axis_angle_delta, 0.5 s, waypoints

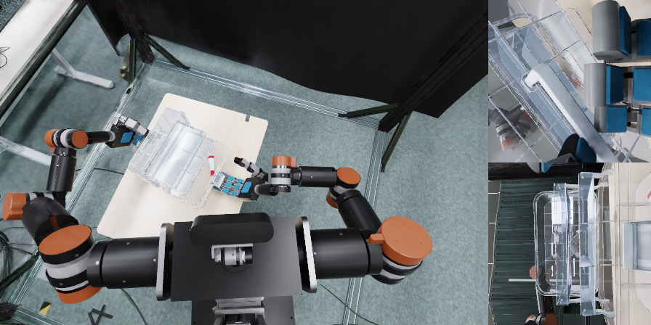R 371 26 144, 46 76 45, 31 -62 72, 140, tips -101 -35 149, -164 -201 126, -134 -218 126, -104 -235 124. L 509 365 184, -53 -84 -10, 12 4 -99, 0, tips -100 75 129, -86 95 121, -48 86 86, -23 101 75. Camera -9 -26 1222, 35 -1 -94, -4 -100 -1

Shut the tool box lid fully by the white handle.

right position: 0.2 0.4 0.0; rotation: 0.15 -0.49 0.86 0.1; gripper: 14.2; thumb: 0.1 0.0 0.0; index: 0.0 0.0 0.0; middle: 0.0 0.0 0.0; ring: 0.1 0.1 0.1
left position: -0.8 -1.4 1.7; rotation: 0.89 -0.45 -0.07 7.7; thumb: -0.1 -0.1 0.0; index: 0.0 -0.1 -0.1; middle: 0.0 0.0 0.0; ring: 0.0 0.0 0.0
